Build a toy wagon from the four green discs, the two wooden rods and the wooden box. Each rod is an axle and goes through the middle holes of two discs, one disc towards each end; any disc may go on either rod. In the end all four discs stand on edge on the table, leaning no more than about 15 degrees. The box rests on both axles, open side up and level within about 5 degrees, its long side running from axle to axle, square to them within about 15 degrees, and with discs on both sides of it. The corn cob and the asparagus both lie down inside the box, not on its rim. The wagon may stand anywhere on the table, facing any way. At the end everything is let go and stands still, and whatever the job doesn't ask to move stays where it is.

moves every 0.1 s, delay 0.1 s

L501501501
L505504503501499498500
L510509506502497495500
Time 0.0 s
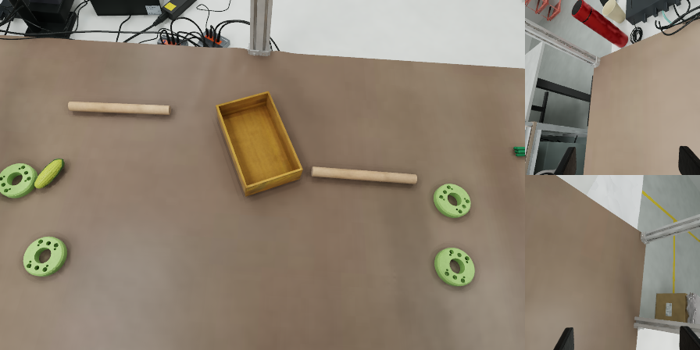C567 R717643355559571539573433511087 L279644376441564549574567501087

L518515510503495491500
L527520515505492488500
L535526519506489484500
L543532522506487481500
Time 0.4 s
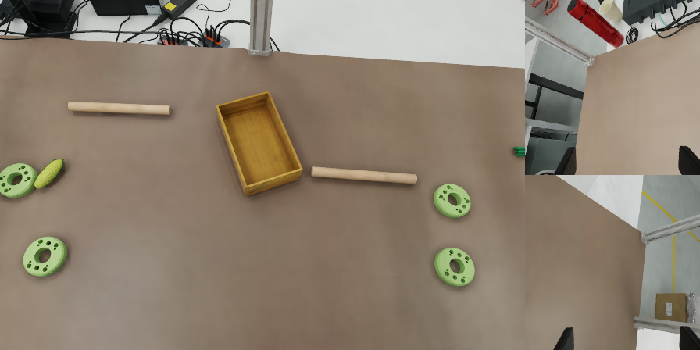C567 R717643355559571539573433511087 L283648378443567548578563505087

L551537524507484478500
L558541525507481475500
L566544526507479473500
L573546526506476472500
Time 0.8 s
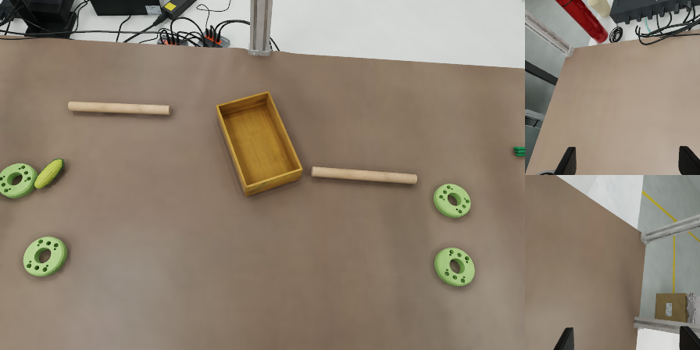C567 R717643355559571539573433511087 L294656383450573545586547519087

L579547525506473471500
L585548523505471470500
L590548521504468470500
L594547518502467470500
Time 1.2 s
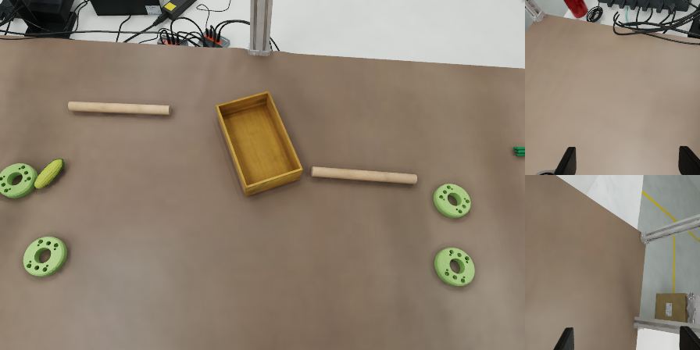C567 R717643355559571539573433511087 L312667389459582539589525539087

L598545515501465470500
L601543511499464471500
L602541508498463473500
L603538504496462474500
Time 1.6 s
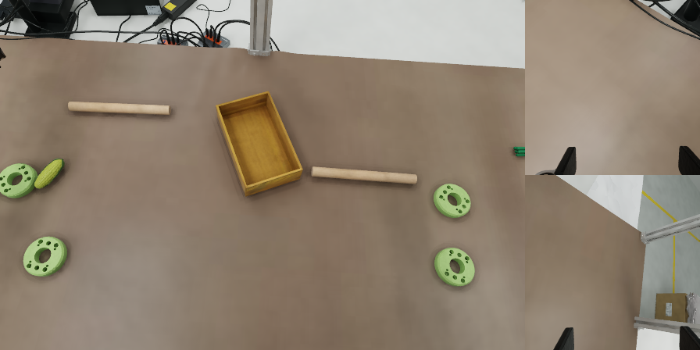C567 R717643355559571539573433511087 L334678392471591530577503564087

L602535501495462476500
L600531498493463478500
L597528495492464480500
L593524493492465482500
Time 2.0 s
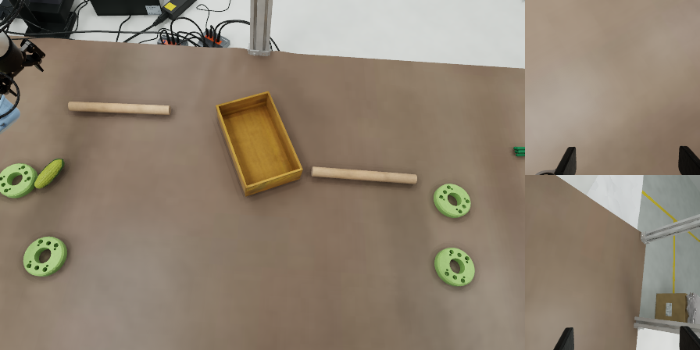C567 R717643355559571539573433511087 L358687393483597519553493584087

L588521491491467484500
L581517490491470486500
L574514489491473488500
L565511490492476491500
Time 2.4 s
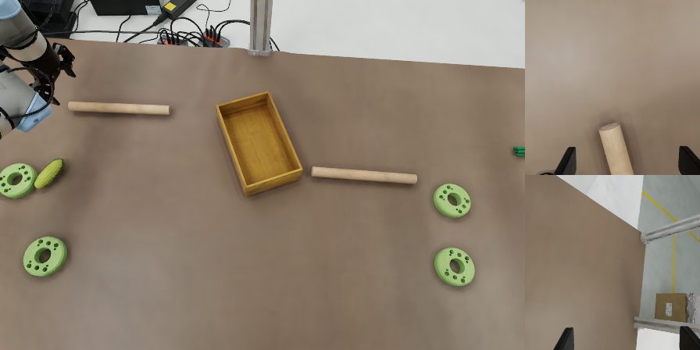C567 R717643355559571539573433511087 L379693390492599509526494596087

L555509491493480493500
L544506492494484494500
L532504494496488496500
L522502496497493497500
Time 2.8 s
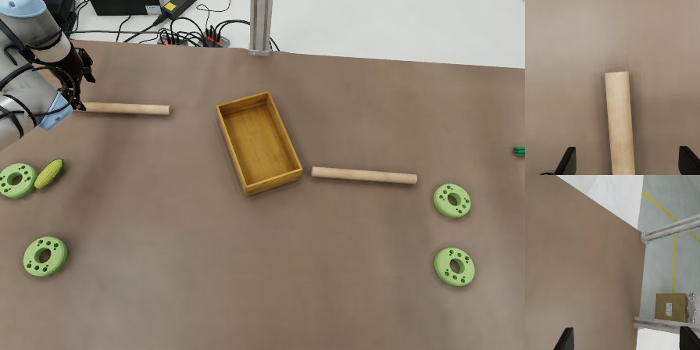C567 R717643355559571539573433511087 L392695388498600502509498600087

L514501498498496498500
L508501499
L505500500
L504500500
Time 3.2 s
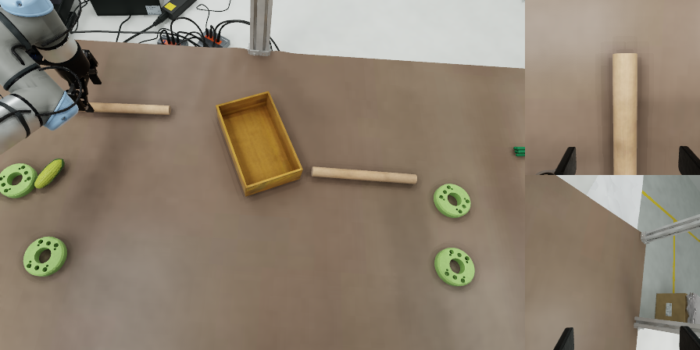C567 R717643355559571539573433511087 L396696387500600500504500600087

L503500500
L503500500
hold
hold
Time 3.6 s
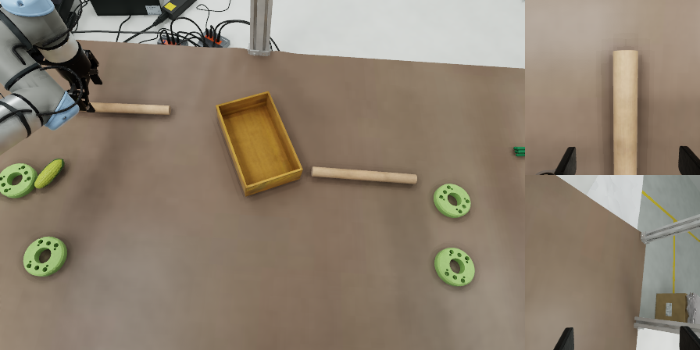C567 R717643355559571539573433511087 L396696387500600499504501600087

hold
hold
R490508500498498502500
R463529498494494507500
R423559491487488513500
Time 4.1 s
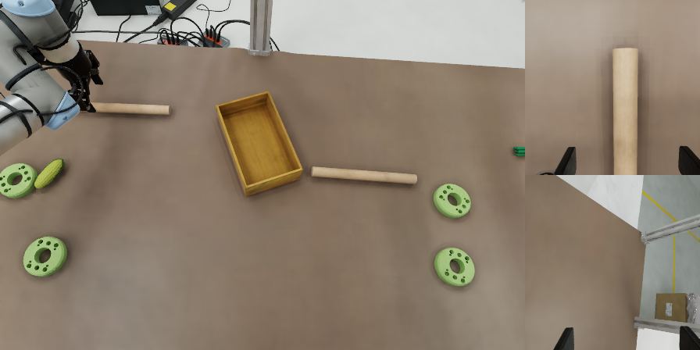C567 R717644355559571539573433511087 L397696387500600499504501600087

R378590479479481521500
R391578481481483519500
R416559482486488514500
R396569468481485518500
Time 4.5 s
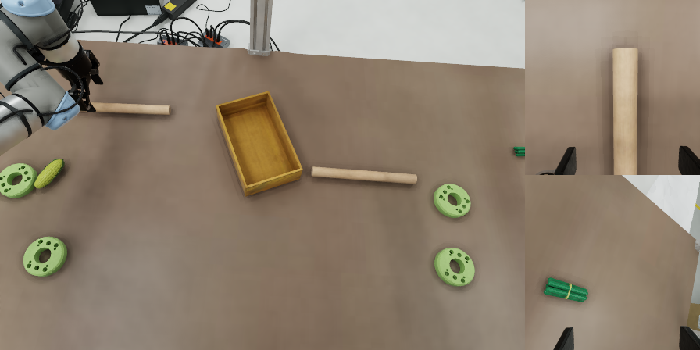C567 R695660353544583535579446528087 L397696387500600499504501600087

R367582449476481522500
R384571454479483520500
R411553462484487515500
R399555448480486517500
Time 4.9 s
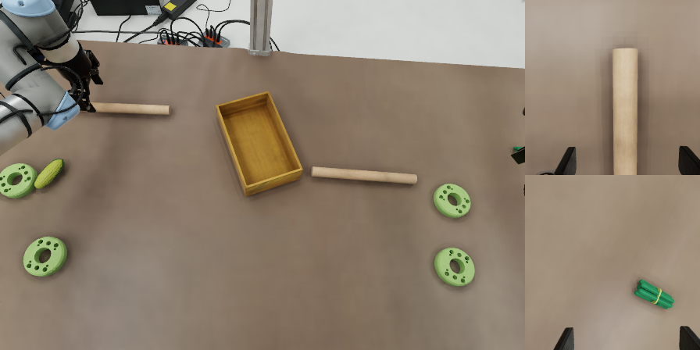C567 R669677344527593525581464546087 L397696387500600499504501600087

R387557434477484520500
R404547442480487517500
R403544436480486517500
R423532447484489513500
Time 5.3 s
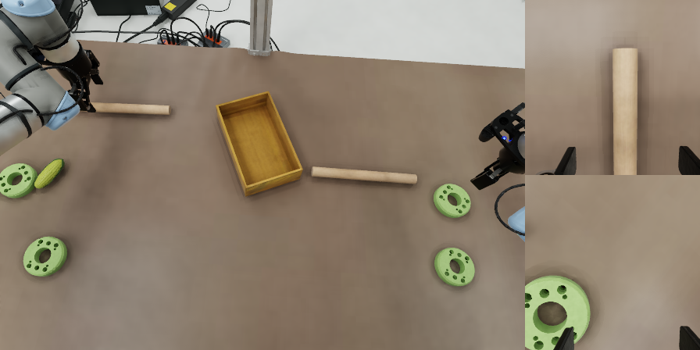C567 R646690331511599511579485559087 L397696387500600499504501600087

R444522461489492510500
R464513475493495506500
R480506486496497503500
R489502493498498502500
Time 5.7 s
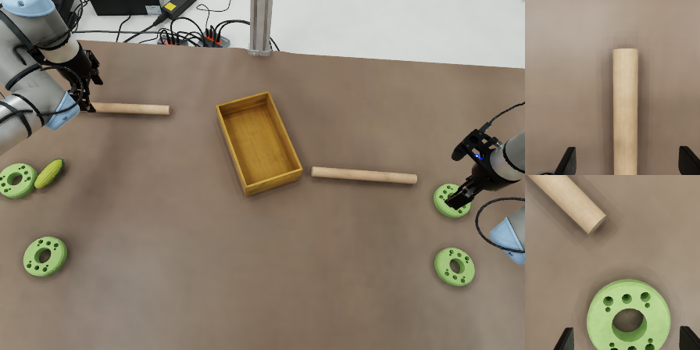C567 R631697321501600501576498565087 L397696387500600499504501600087

R494500497
R496500498
R497500499
hold
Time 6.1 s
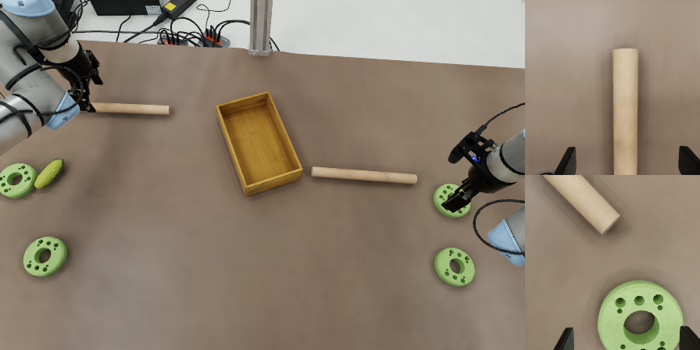C567 R629697320500600500575500566087 L397696387500600499504501600087

hold
hold
hold
hold
R500501506 L505501500500500500467
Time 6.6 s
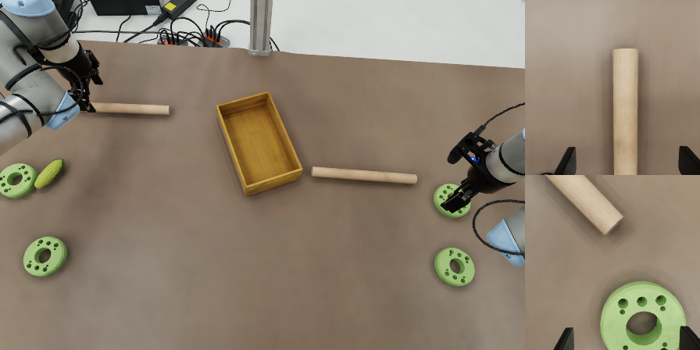C567 R629697320500600500575500567087 L397696387500600499504501600087

R500503510 L511502500500500500467
R500506514 L516503500500500500467
R502509516 L522505500
R502511518 L524506500500500500475
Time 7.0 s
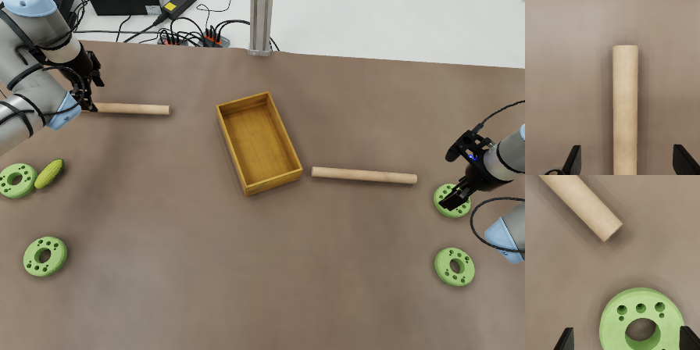C567 R628698322500600500574500567087 L398696387500600499504501600073

R502512518 L525507500500500500489
R502514516 L525509500
R502515514 L524510500
R503517509 L522513500
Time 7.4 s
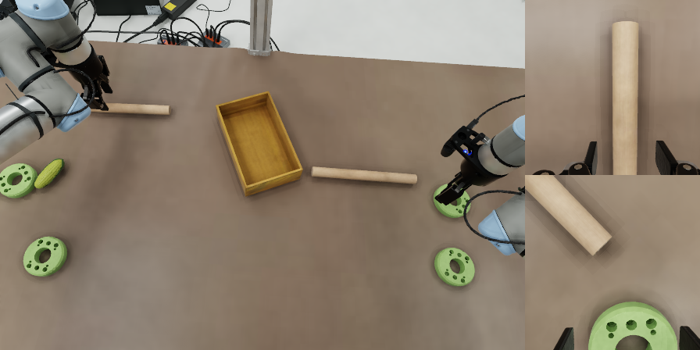C567 R628700326500600500574500567087 L403697387500600499503501600054

R505518504 L519515500
R506520499 L515519500
R508520496 L510521500
R508519494 L507520500
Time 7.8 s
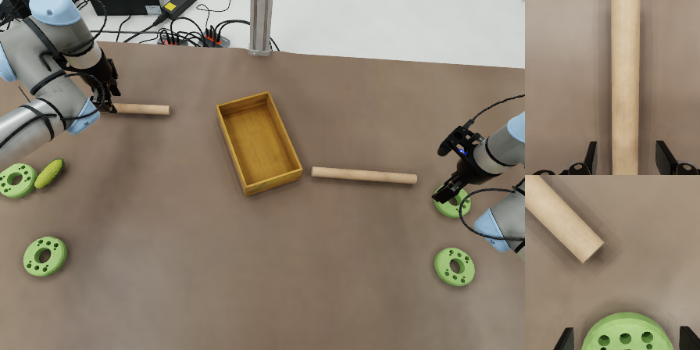C567 R628704327500600500574500567087 L407701387500600499503501600054

R508518494 L505519500
R508515494 L503515499
R508513494 L503512499
R507509495 L503509499
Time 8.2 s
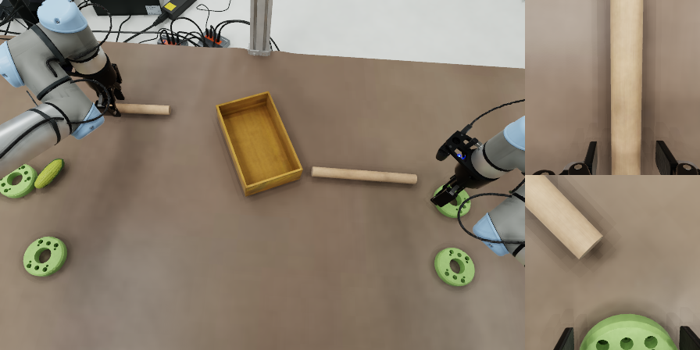C567 R629707327499600500574500567087 L408705387500600499503501600054

R506507496 L503507499
R505505497 L503504500500500500460
R505504497 L502503500500500500460
R504503498500501499474 L502502500500500500460
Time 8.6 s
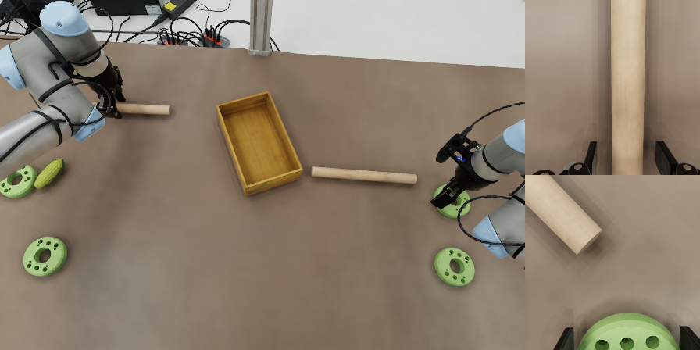C567 R630709326499600500574500567087 L408707387500600499503501600054

R504503498500501499474 L502501500
R504502498500501499474 L502500500500500500461
R503501499 L502499500500500500476
R503499499499501500478 L501498499500500500481
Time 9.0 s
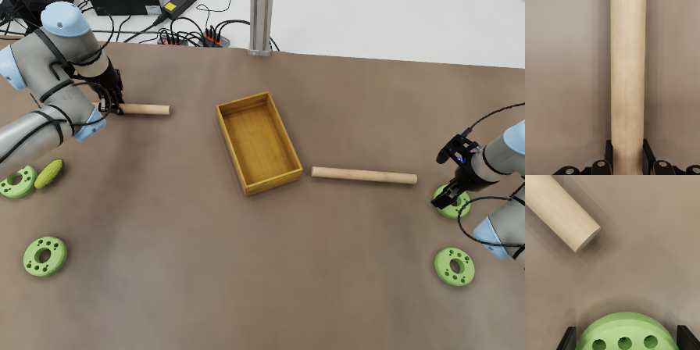C567 R630709326500600500575500567084 L409707387500600499503501600027

R502498499499500500478 L501498499500500500481
R502495499499500500478 L501494500500500500481
R502491499 L500491500
R495480497503500503490 L505481496
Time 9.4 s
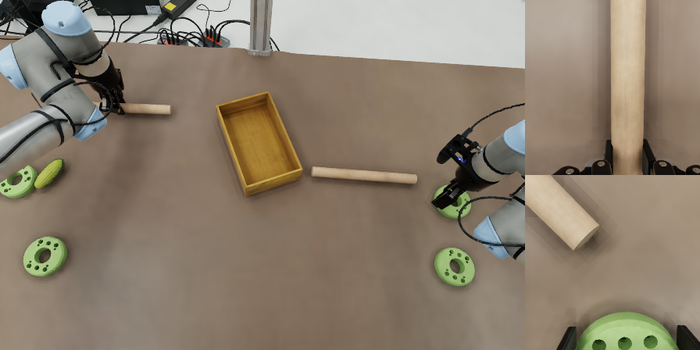C567 R631709325500600500575500566084 L409707387500600499503501600027

R487468496506500506490 L511471493
R471460491512500511490 L523461487
R458455487517500516490 L533454482
R448453483521500519490 L542450477
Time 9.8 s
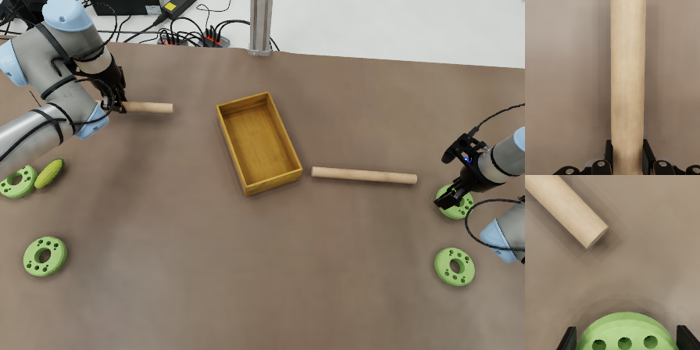C567 R628704324496600504575500566084 L413701385500600499504501600027

R441453479524500521490 L548449473
R437452477525500522490 L553450470
R436452476525500523490 L555451469
R435451476525499524490 L556451469
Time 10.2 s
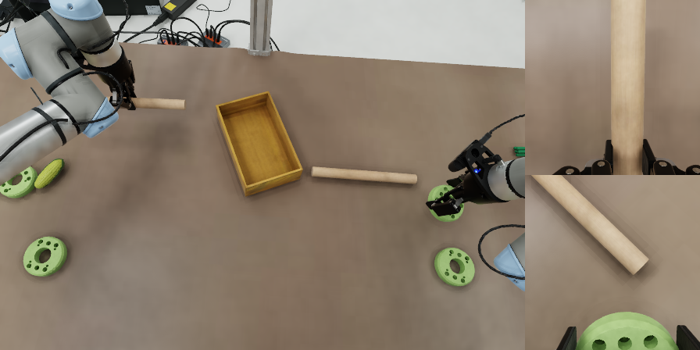C567 R616693320481595523575499566084 L424689380500600499503501600027

R435451476525499524490 L557452468
R435451476525499524490 L557452468
R435450475525500524490 L559451468
R435450475526500524490 L560451469
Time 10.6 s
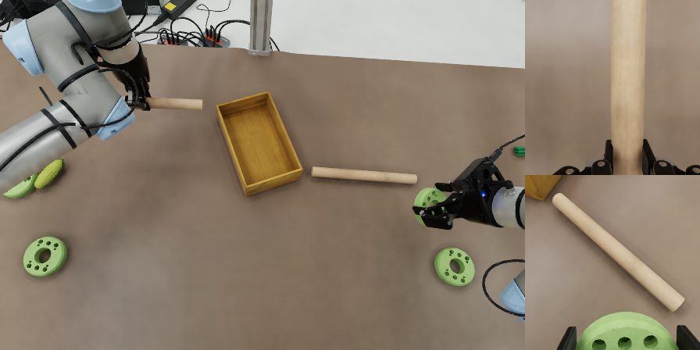C567 R601683314464583542575499566084 L438678372500600499503501600027

R436450475526500524490 L560451469
R436450475526500524490 L560452469
R437450474525500524490 L560452468
R437450474525500524490 L560452468
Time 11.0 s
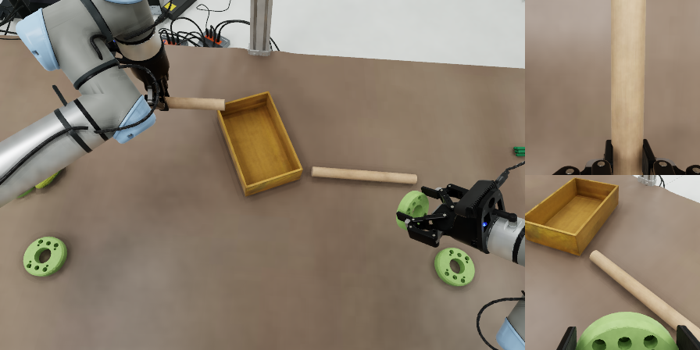C567 R585672309449564558575499566084 L452667365500600499503501600027

R438450474525500524490 L560452468
R438450474525500524490 L560452468
R438450474525500524490 L561452468
R442453476525500524490 L557455470
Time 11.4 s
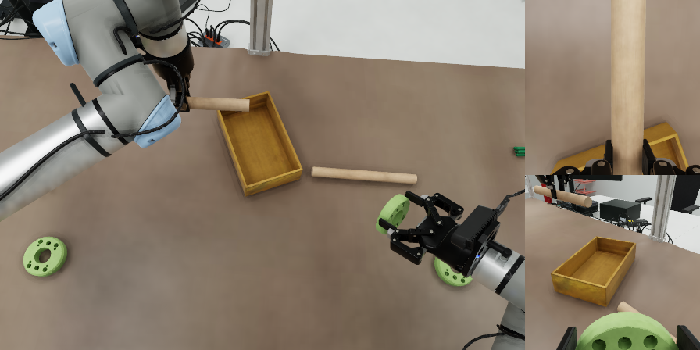C567 R570660303439539569575499567084 L467656357500600499503501600027

R447458478525500523490 L553458472
R458466482522500520490 L542466478
R468474486519501518490 L533473483
R479483491513501512490 L521482489
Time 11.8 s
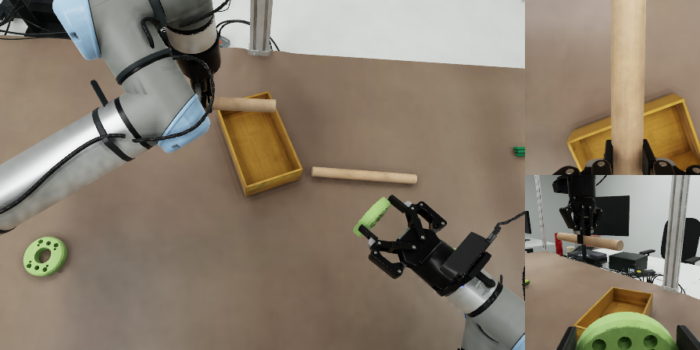C567 R557650298434513574574500567084 L479646351500600499503501600027

R488490495508501508490 L513489493
R493494497504500504490 L507493496
R496497499502500502490 L503496498
R498498500 L501497499
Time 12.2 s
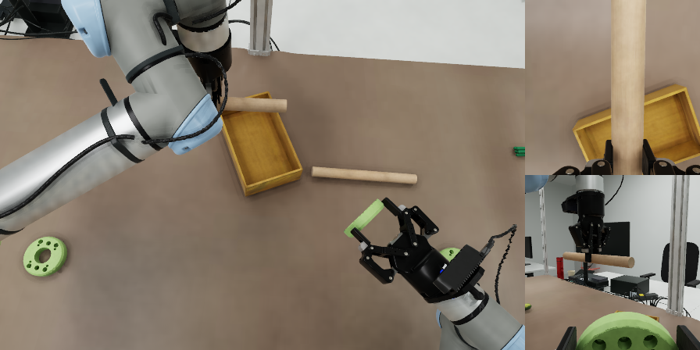C567 R553647296434501575575500566084 L484643348500600499503501600027

hold
hold
hold
L498501501
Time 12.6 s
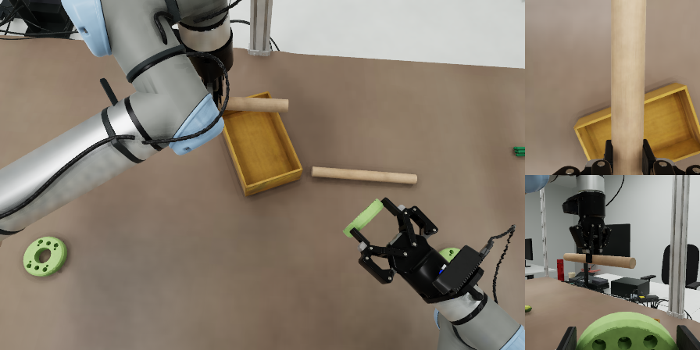C567 R553647296434500575575500566084 L484642348500600499503501600027

L503502499500503501490
L516502494500510501490
L536503486500520501490
L558503475500531501490
L577502466500541500490
L590501457500548500490
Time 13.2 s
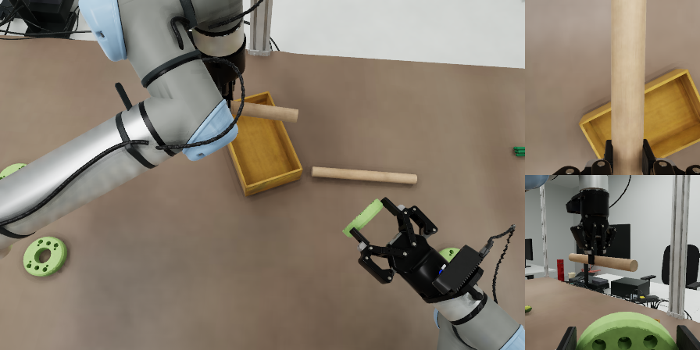C567 R553647296434500575575500566084 L491642345499600500518501598027

L595499452500552500490
L592497450500551500490
L581496453500546500490
L563496462500535500490
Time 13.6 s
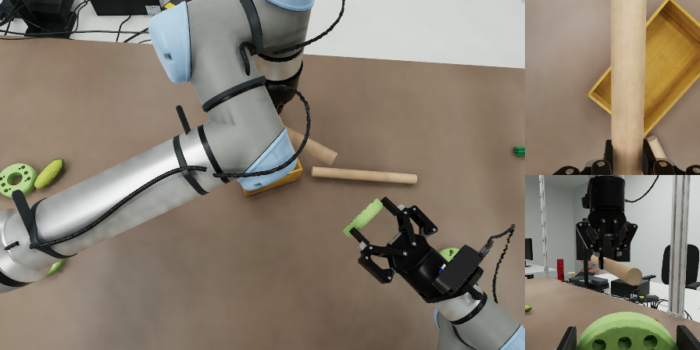C567 R553647296434500575575500566084 L512642334499600500555500583027

L542497474500524500490
L525498484500514500490
L514499492500507500490
L507500496500503500490
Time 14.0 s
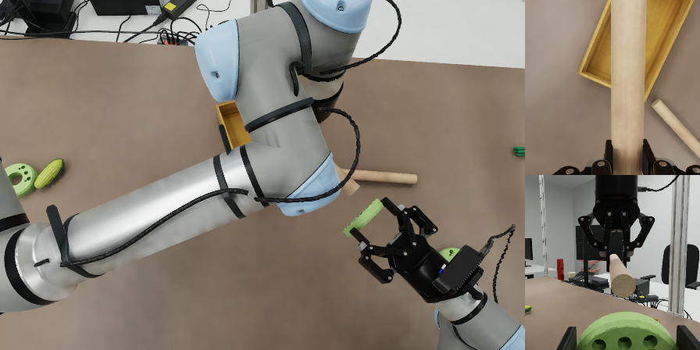C567 R553647296434500575575500566084 L524641327500600500573500568027

L504500498
L502501499
hold
hold
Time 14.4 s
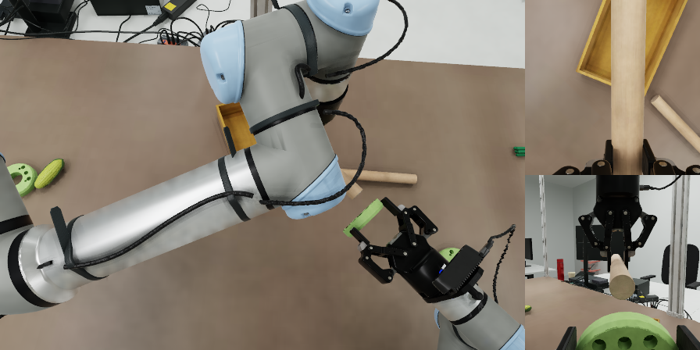C567 R553647296434500575575500566084 L525641326500600500575500567027

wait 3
R497485502
R494470505
R489457511
R485449515
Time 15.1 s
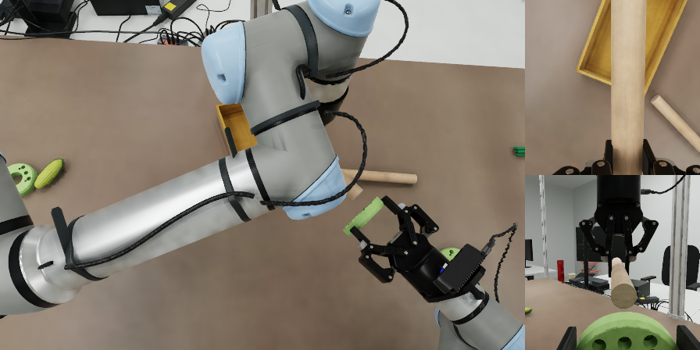C567 R552644296434500575575500566084 L526641326500600500575500567027

R488459513
R491472510
R495484506
R498493503
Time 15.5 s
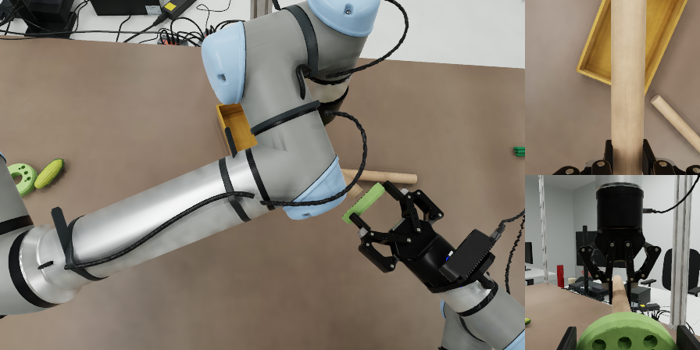C567 R549634299434500575575500566084 L526641326500600500575500567027

R499497502
hold
hold
hold
